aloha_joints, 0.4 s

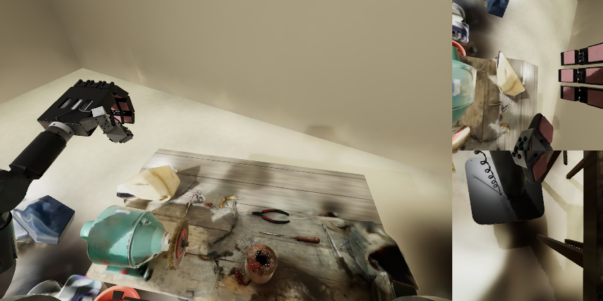R joints 57 -73 -145 -85 77 -67 -59, 88 -265 33, 50 69 -53, 44 -72 -54, 117, tips -37 84 167, 70 208 225, 67 236 200, 64 256 169. L joints 43 68 100 120 -15 -67 162, 603 298 439, 43 -84 -33, -82 -51 25, 65, tips -25 -97 159, -18 -165 176, -26 -185 150, -24 -204 122. Torso joints 125. Base. Camera 109 1 843, 71 0 -71, 0 -100 0
[0.744, 1.189, 1.748, 2.094, -0.258, -1.164, 2.824, 0.53, -0.025, -0.097, 0.159, -0.018, -0.165, 0.176, -0.026, -0.185, 0.150, -0.024, -0.204, 0.122, 1.003, -1.271, -2.526, -1.479, 1.350, -1.165, -1.026, 1.00, -0.037, 0.084, 0.167, 0.070, 0.208, 0.225, 0.067, 0.236, 0.200, 0.064, 0.256, 0.169, 0.125, 0.000, 0.000, 0.000]

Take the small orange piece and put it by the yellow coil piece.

[0.744, 1.189, 1.748, 2.094, -0.258, -1.164, 2.824, 0.53, -0.026, -0.097, 0.159, -0.018, -0.165, 0.176, -0.026, -0.185, 0.150, -0.025, -0.204, 0.122, 0.965, -1.268, -2.486, -1.544, 1.336, -1.131, -1.064, 1.00, -0.036, 0.085, 0.167, 0.070, 0.208, 0.225, 0.067, 0.236, 0.200, 0.064, 0.256, 0.169, 0.125, 0.000, 0.000, 0.000]
